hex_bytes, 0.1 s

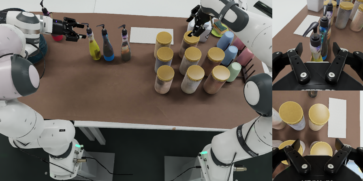R 275 816 765, -41 90 12, 1 -13 99, 88. L -274 836 763, 86 47 22, 25 0 -97, 72. Camera 1077, 0 90 44, 100 0 0

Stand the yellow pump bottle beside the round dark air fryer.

8008008008008008000008017FF8208008008002DB
